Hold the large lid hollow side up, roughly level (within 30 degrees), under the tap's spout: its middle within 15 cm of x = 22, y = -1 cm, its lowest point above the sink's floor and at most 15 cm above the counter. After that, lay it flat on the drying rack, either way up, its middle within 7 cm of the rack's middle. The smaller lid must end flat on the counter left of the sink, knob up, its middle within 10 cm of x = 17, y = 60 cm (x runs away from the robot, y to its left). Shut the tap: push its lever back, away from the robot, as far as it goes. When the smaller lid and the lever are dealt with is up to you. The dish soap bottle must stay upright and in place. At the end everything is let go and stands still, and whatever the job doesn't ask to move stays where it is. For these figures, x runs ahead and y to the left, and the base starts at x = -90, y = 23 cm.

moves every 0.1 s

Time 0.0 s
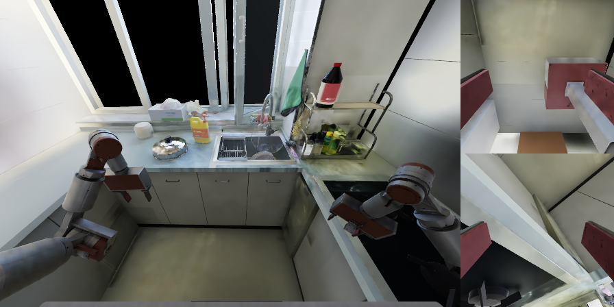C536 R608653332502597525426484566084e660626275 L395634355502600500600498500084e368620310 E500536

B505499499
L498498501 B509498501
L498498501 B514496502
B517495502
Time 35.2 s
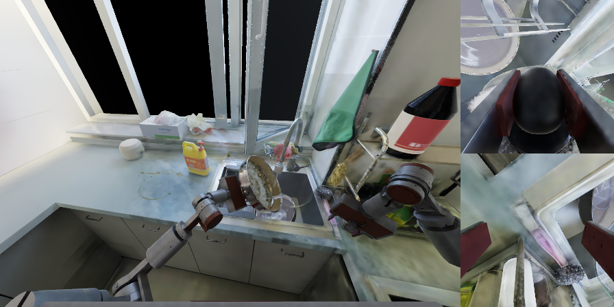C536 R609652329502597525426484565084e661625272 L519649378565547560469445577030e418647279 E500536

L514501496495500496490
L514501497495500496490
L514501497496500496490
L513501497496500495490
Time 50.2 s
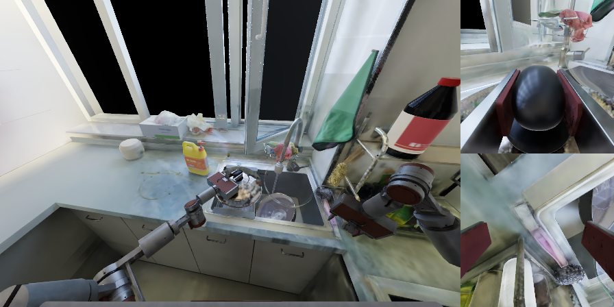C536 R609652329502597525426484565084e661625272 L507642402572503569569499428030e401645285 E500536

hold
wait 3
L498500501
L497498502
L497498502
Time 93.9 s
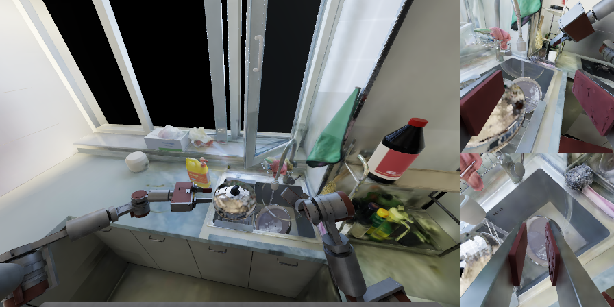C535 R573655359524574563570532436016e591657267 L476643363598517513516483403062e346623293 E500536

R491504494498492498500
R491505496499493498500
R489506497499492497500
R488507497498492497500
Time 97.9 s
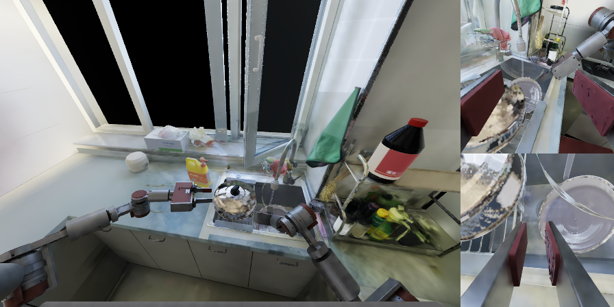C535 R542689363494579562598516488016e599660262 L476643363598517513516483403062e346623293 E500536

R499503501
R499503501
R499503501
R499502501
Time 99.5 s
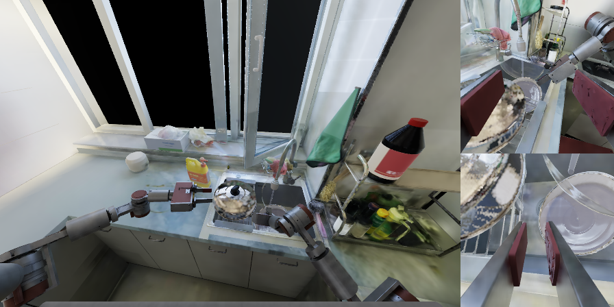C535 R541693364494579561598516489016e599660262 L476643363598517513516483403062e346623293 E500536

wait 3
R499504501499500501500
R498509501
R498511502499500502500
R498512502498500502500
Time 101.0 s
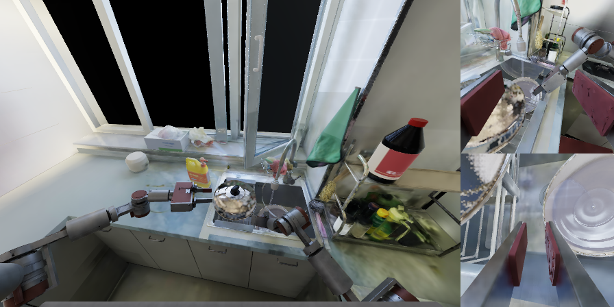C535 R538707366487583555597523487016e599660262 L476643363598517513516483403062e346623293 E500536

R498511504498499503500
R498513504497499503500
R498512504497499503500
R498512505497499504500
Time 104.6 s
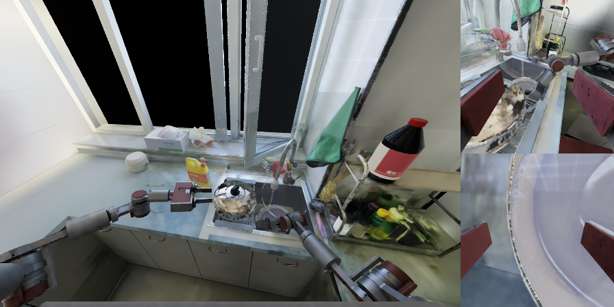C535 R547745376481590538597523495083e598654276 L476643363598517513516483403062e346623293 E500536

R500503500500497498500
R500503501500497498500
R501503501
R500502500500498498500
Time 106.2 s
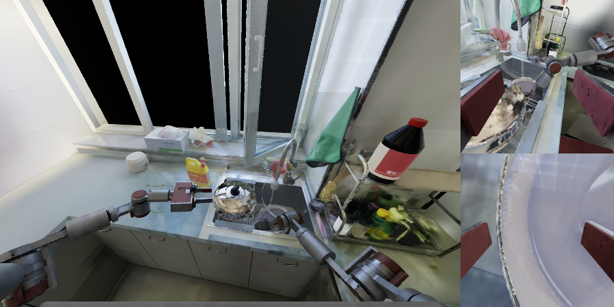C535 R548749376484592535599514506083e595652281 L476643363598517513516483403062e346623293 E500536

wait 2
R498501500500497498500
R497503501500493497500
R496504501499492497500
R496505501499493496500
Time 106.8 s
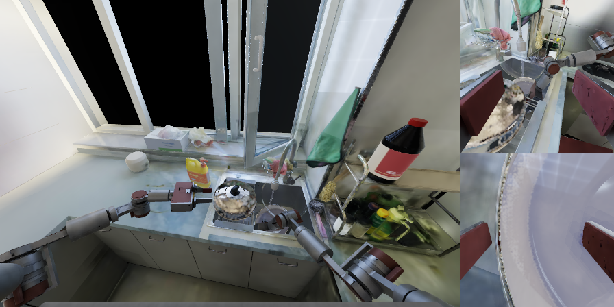C535 R547751376486593533598510515083e594651283 L476643363598517513516483403062e346623293 E500536

R497504502500495497500
R498504502500497499500
R498504501
R498504501
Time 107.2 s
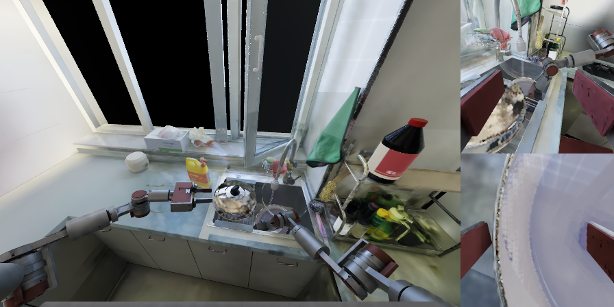C535 R546753377486594532598508519083e591649285 L476643363598517513516483403062e346623293 E500536

R499504501
R499502501
R499502501
R499503501
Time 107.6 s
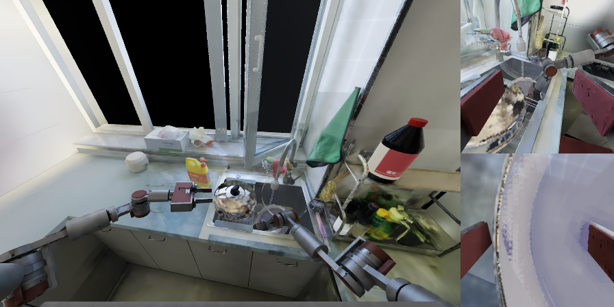C535 R545753378486593533598508519083e590648286 L476643363598517513516483403062e346623293 E500536

R499502501
R499502500
R500500500
R500500500 B500500500
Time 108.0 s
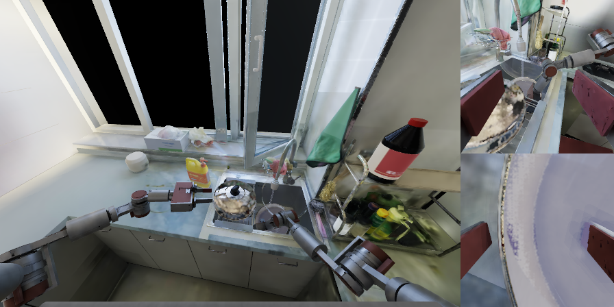C535 R545753378486593533598508520083e589648287 L476643363598517513516483403062e346623293 E500536

R498503498
hold
hold
hold
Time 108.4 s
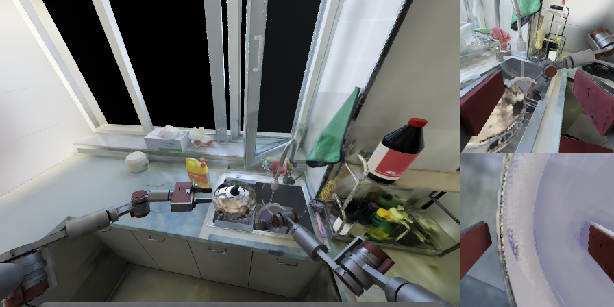C535 R545754378486593533598508519083e589648287 L476643363598517513516483403062e346623293 E500536

R501500500500500500484
R501500500500500500484
R501501500500501500479
R502501501500503500483
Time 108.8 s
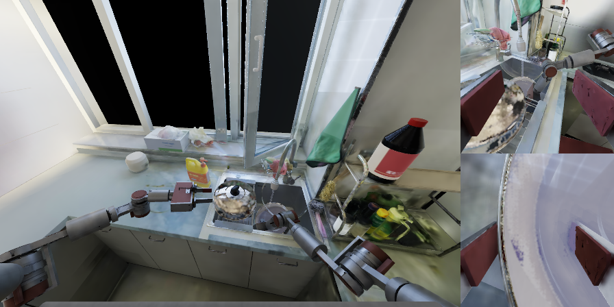C535 R545754378486593533598508518058e589648287 L476643363598517513516483403062e346623293 E500536

R502501501500502500493
R501500501500501499485
R501500502501502499486
R502501502501502500494
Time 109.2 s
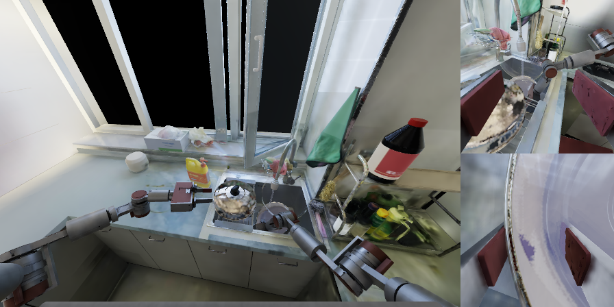C535 R546755378488594533599507515042e589648286 L476643363598517513516483403062e346623293 E500536

R502501501500502500500
R502500501
R502500502500502499489
R502501501500503499489
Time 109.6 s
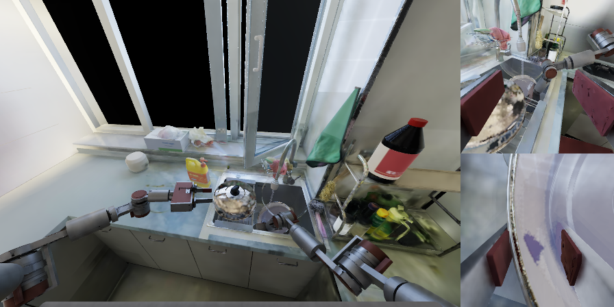C535 R547756378490594533599507511033e588648287 L476643363598517513516483403062e346623293 E500536

R501500501501502500495
R502500502501502500500
R503500502500502500500
hold
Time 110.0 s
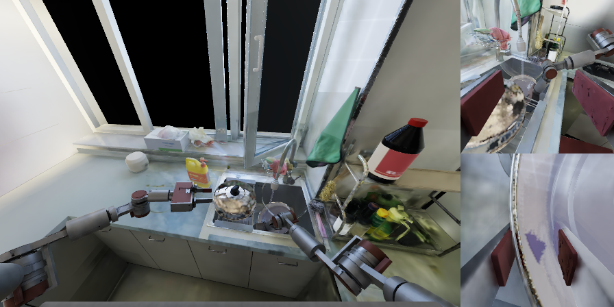C535 R548756379491593535599507509031e588648287 L476643363598517513516483403062e346623293 E500536

R500500501500501500469
R500500501500501500469
R500499501500500500472
R500500500500500500472
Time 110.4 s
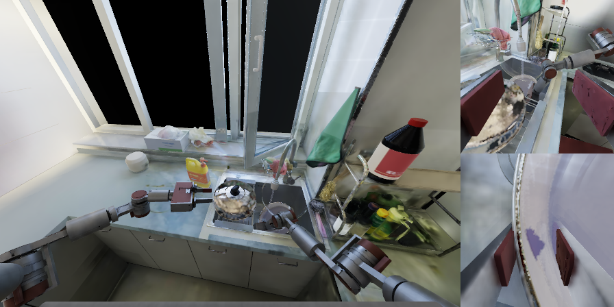C535 R548755380491593535599506509028e587647287 L476643363598517513516483403062e346623293 E500536

R500500500500501500472
hold
hold
hold
hold
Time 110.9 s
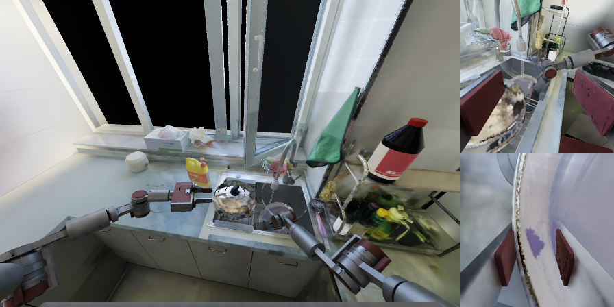C535 R548755380491593535599506509028e588647287 L476643363598517513516483403062e346623293 E500536

R500496500501501501490
R501492501502502501490
R502490501504504502490
R503488503505506503475
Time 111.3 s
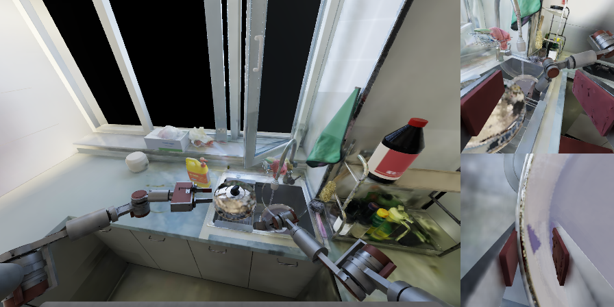C535 R547751380490591540600509504023e591650284 L476643363598517513516483403062e346623293 E500536

R503488503505505503477 Le505507497
R503488505506506505478 Le505508496
R503489507506508506480
R503490507505507505480
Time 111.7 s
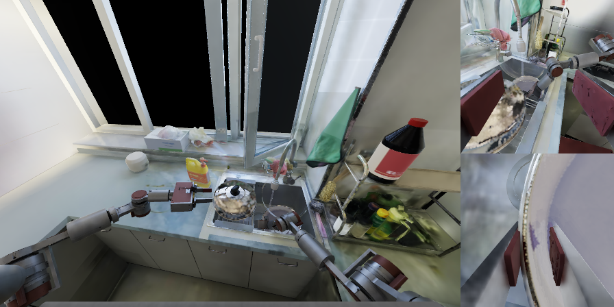C535 R548747382489587547599515496020e594653279 L476643363598516513516483403062e347625292 E500536

R499489506506505507481
R496488505506505508490
R496489504505505508490
R494488503504502508490 Le504506497
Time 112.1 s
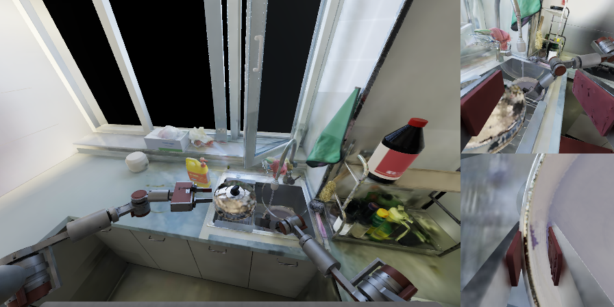C535 R547741385482581556595528489018e598656273 L476643363598517513516483403062e347625292 E500536

R493488500503500508490 Le504506497
R493489499503500508490
R495492500503500505490
R494492499502499505490
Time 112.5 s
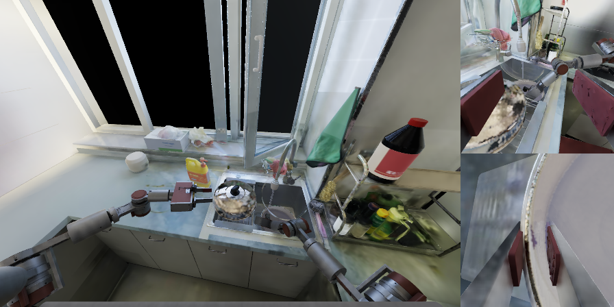C535 R544737385474576559592539491016e601657270 L476643363598517513516483403062e348626291 E500536

R492489499503497508490
R492489499503497509490
R495493499502499506490
R495493498502499505490
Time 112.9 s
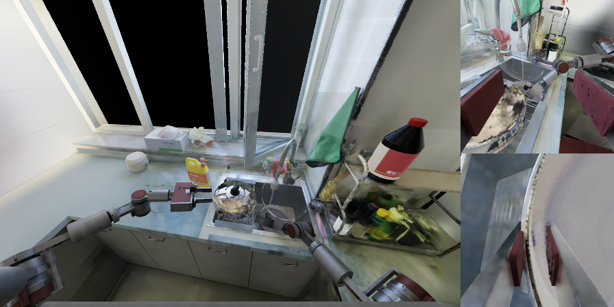C535 R542733385465571561588547495015e605658268 L476643363598517513516483403062e348626291 E500536

R492490497502498506490
R491489498502498506490
R494492499502498504490
R496492498502499502490
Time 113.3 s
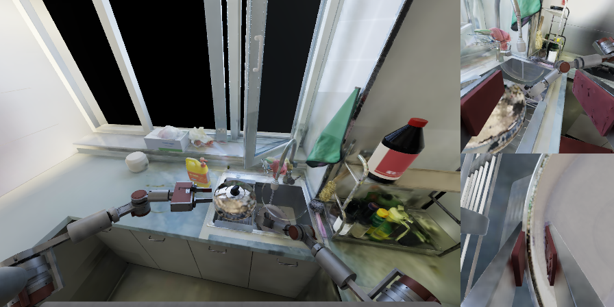C535 R538729384458566562584555499013e608658267 L476643363598517513516483403062e348626291 E500536

R494489497503499501490
R493488498503499501490 Le503504498
R495492499502499500489 Le503504498
R496492498503500496491
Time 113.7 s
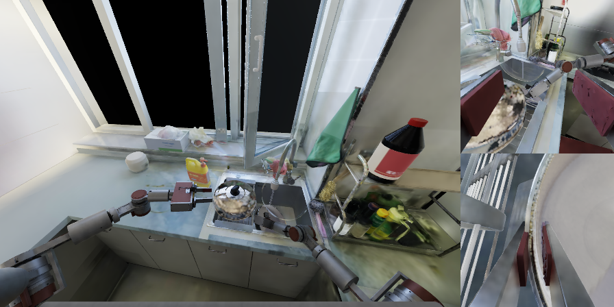C535 R536726382457564564584554502009e608659264 L476643363598517513516483403062e348627291 E500536

R497488498504502493492
R496488498504502493493
R498488500505504491494
R499486500507505488495
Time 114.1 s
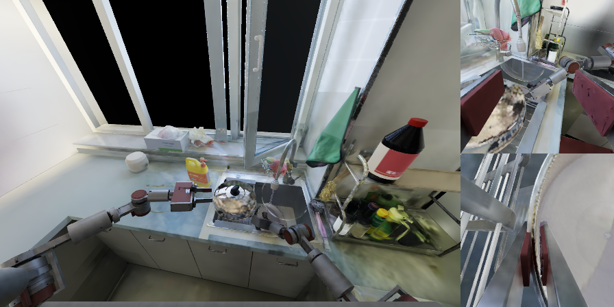C535 R536721382469564570590544499006e599661257 L476643363598517513516483403062e348627291 E500536

R499490499505503490495
R500491499505505491495e468501482
R501487502508507490495e458499477
R500490501506505493495
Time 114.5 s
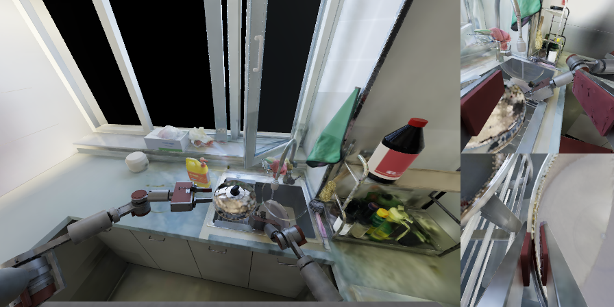C535 R535717382484561577595532494006e585661250 L476643363598517513516483403062e348627291 E500536

R500490499506504493495
R503486501509506490495
R503488501508505492495
R503489499507503492495e486497490
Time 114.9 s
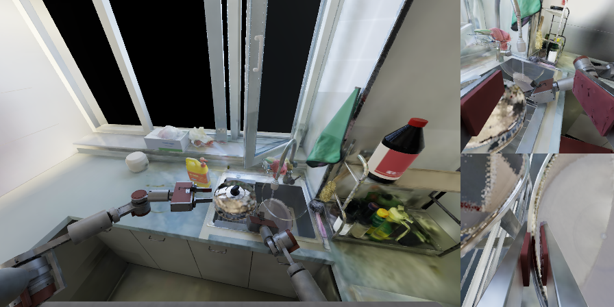C535 R537713382497554584597523489006e573659243 L476643363598517513516483403062e348627291 E500536

R504487499508503491495e487497491
R504486499509503491495
R502486498509502493495
R502486497508500492495e503501495
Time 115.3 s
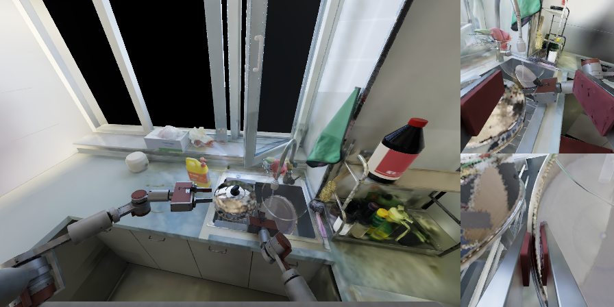C535 R539708381506544590598515487006e568658239 L476643363598517513516483403062e348627291 E500536

R502485497508500492495e511504498
R501489499506500494495
R499490498506498495495
R499487496507497495495
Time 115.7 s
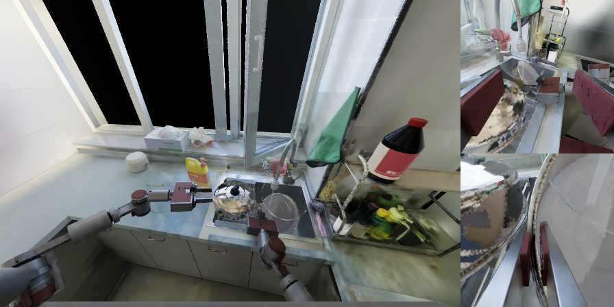C535 R539702380508533594599510488006e571660238 L476643363598517513516483403062e348627291 E500536

R499486495507497495495e520506499
R499490497505498496495e519505503
R502490497505498496495
R502487495505497497495
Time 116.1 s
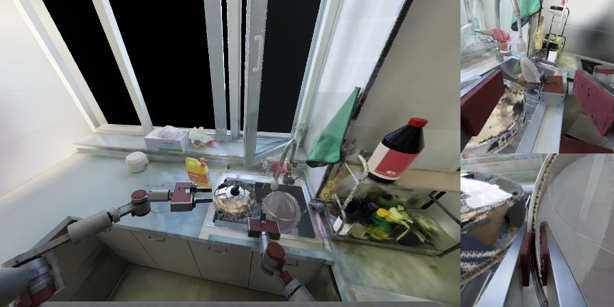C535 R539697378506524597599507492006e578662237 L476643363598517513516483403062e348627291 E500536

R500487493505496496495
R500488493505497496495
R500491495504498497495
R500490495502498498495e514502498
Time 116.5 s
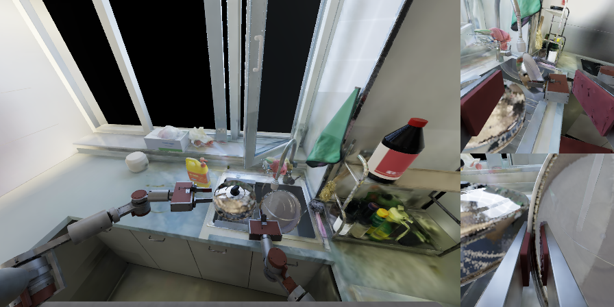C535 R539693375503518598600505496006e582663234 L476643363598517513516483403062e348627291 E500536

R501488493502498498495e515502496
R503488493502498498495
R502488493502498498495
R502489492502498499495
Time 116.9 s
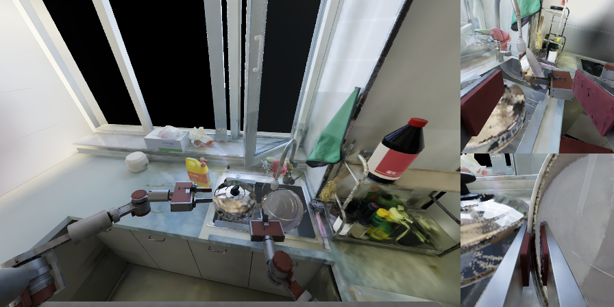C535 R539688372501516599600504499006e587663232 L476643363598517513516483403062e348627291 E500536

R502490494502498498495
R502490494502498498495
R502489492502498499495
R502488492501498499495
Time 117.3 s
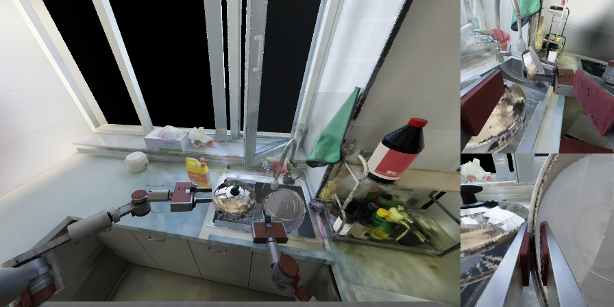C535 R541684369498514599600505501006e590663228 L476643363598517513516483403062e348627291 E500536

R503488492501497498494
R503489492502497498494
R502489493502498498494
R501489492502497498493
